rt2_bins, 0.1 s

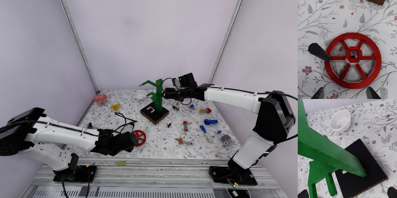R 393 -109 223, 61 52 -60, 30 -85 -43, 95. L 162 131 70, 64 -21 -74, -34 -94 -2, 52. Camera -176 4 666, 77 2 -64, 1 -100 -2

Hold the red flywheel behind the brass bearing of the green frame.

0 128 128 128 128 128 128 0 128 128 128 128 129 128 116
